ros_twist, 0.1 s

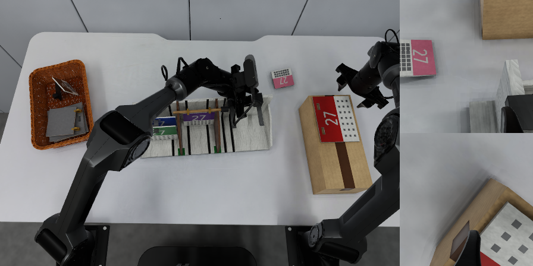R 409 -452 140, 11 -15 -98, -78 -63 1, 65. L 401 -164 140, 8 -76 -64, -100 -7 -4, 32. Camera -5 3 877, 37 -1 -93, 0 -100 1

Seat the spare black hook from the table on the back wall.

right_twist: {linear: {x: 0.000, y: 0.000, z: 0.000}, angular: {x: 0.00, y: 0.00, z: 0.00}}
right_gripper: {position: 0.066}
left_twist: {linear: {x: 0.000, y: 0.000, z: 0.000}, angular: {x: 0.00, y: 0.00, z: 0.00}}
left_gripper: {position: 0.000}
